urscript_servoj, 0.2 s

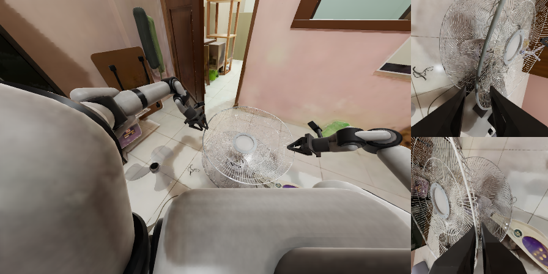R joints 40 74 58 -121 129 66 15, 397 -338 374, 47 48 -74, -7 -82 -57, 7. L joints -60 31 -51 -72 83 75 -22, 510 70 396, -13 -61 -78, -37 -70 61, 38. Torso joints 84. Base. Camera 61 61 802, 69 0 -73, 0 -100 0
servoj([0.7058, 1.2926, 1.0041, -2.1194, 2.2502, 1.1577, 0.2549]) # right
rq_move(234) # right
servoj([-1.0455, 0.5423, -0.8920, -1.2494, 1.4428, 1.3175, -0.3892]) # left
rq_move(146) # left
set_torso([0.084])
set_base([0.000, 0.000, 0.0000])

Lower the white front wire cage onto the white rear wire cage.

servoj([0.7058, 1.2927, 1.0041, -2.1194, 2.2502, 1.1577, 0.2531]) # right
rq_move(255) # right
servoj([-1.0493, 0.5314, -0.9279, -1.2315, 1.4560, 1.2887, -0.3789]) # left
rq_move(149) # left
set_base([0.000, 0.000, 0.0001])
